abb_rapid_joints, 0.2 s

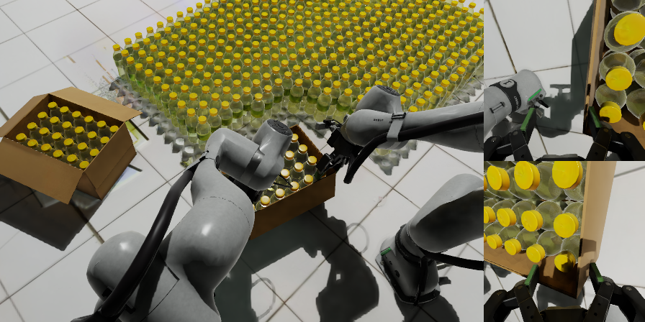R joints 30 -30 -3 -166 34 134 -16, 258 -162 173, -16 39 -91, 34 -84 -42, 80. L joints -6 -37 -50 -152 -18 101 -54, 165 166 202, -14 38 -91, 31 -86 -41, 80. Camera -321 247 1191, 55 -12 -82, -19 -98 2
T_ROB_R: MoveAbsJ [30.1,-29.5,-3.0,-165.9,33.9,133.9,-16.4], vmax, fine, tool0;
T_ROB_R: g_MoveTo 80.3;
T_ROB_L: MoveAbsJ [-5.8,-37.3,-50.1,-151.8,-17.9,101.5,-54.4], vmax, fine, tool0;
T_ROB_L: g_MoveTo 80.1;

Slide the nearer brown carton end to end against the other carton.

T_ROB_R: MoveAbsJ [31.9,-31.8,-0.3,-167.1,37.2,135.2,-12.4], vmax, fine, tool0;
T_ROB_R: g_MoveTo 79.5;
T_ROB_L: MoveAbsJ [-7.3,-40.3,-48.2,-156.3,-16.7,100.9,-50.9], vmax, fine, tool0;
T_ROB_L: g_MoveTo 79.9;
